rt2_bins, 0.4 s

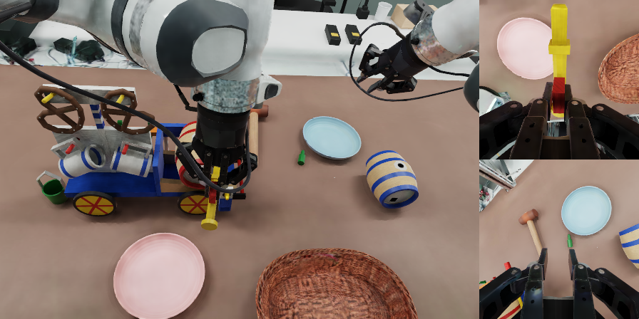R 488 -217 333, 49 14 -86, -43 -82 -38, 29. L 216 152 290, -19 7 -98, -16 -99 -4, 12. Camera -107 182 745, 65 -14 -75, -9 -99 10

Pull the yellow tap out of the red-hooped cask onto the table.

0 111 159 120 113 114 136 170 137 132 163 125 143 109 254
